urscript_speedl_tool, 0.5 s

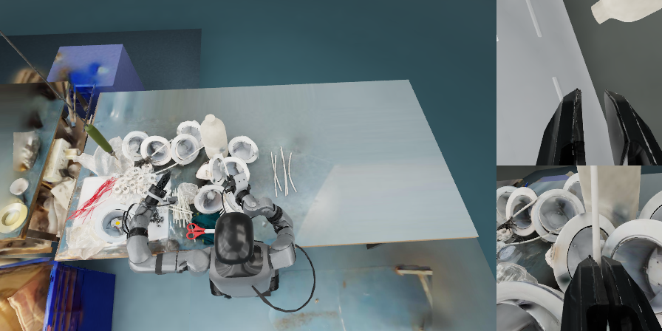R -81 984 452, -53 24 82, 85 21 49, 4. L -309 910 434, 49 -25 84, -35 82 45, 16. Camera 1151, 0 89 46, 100 0 0

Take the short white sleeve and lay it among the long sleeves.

speedl(in_tool([-0.050, 0.135, -0.032, -0.45, -0.03, -0.01]), a=5) # right
rq_move(255) # right
speedl(in_tool([-0.003, 0.001, -0.001, 0.00, 0.00, 0.00]), a=5) # left
rq_move(203) # left
